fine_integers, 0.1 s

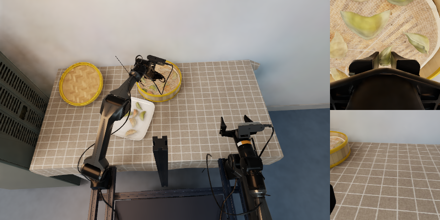R 178 -304 176, 97 -1 -25, -1 -100 3, 100. L 536 51 54, 37 -17 -91, 43 90 1, 21. Camera -167 14 936, 48 -2 -88, -6 -100 -1
17788,-30414,17611,24622,167,19092,9980,53628,5079,5351,6105,26553,-1184,2060

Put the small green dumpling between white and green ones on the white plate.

17789,-30416,17615,24620,168,19092,9980,53352,5199,6439,6106,26560,-1182,1560
